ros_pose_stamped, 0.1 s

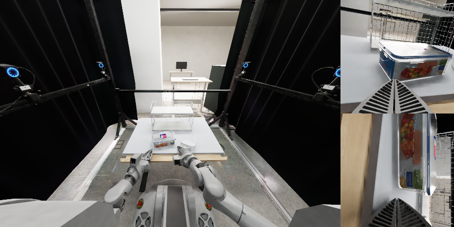R 401 -35 21, 85 25 -46, 45 9 89, 0. L 358 173 27, 94 -26 -24, -24 -97 11, 0. Base. Camera -123 26 621, 87 1 -49, 1 -100 0
right_pose: {position: {x: 0.4013, y: -0.0353, z: 0.0210}, orientation: {x: 0.526, y: 0.672, z: 0.423, w: 0.305}}
right_gripper: {position: 0.0000}
left_pose: {position: {x: 0.3582, y: 0.1730, z: 0.0268}, orientation: {x: 0.785, y: -0.059, z: 0.605, w: 0.118}}
left_gripper: {position: 0.0000}
base: {forward: 0.0000, left: 0.0000, turn_left: 0.000}

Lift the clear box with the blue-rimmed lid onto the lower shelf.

right_pose: {position: {x: 0.4039, y: -0.0361, z: 0.0214}, orientation: {x: 0.524, y: 0.674, z: 0.421, w: 0.308}}
left_pose: {position: {x: 0.3590, y: 0.1729, z: 0.0260}, orientation: {x: 0.785, y: -0.060, z: 0.605, w: 0.118}}
